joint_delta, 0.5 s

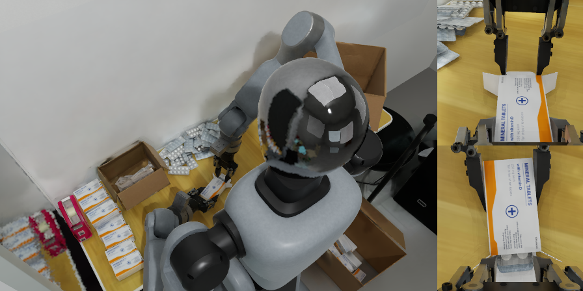R joints -141 -69 63 108 60 -23 -18, 345 -87 35, -4 19 -98, 97 25 1, 36. L joints 83 -63 -12 -110 4 20 46, 325 -28 28, 28 -80 -53, -94 -33 0, 52. Camera -220 318 1216, 48 -33 -81, -57 -82 0

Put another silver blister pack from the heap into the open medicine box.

R500501499499504500502515 L500500500500500500500496
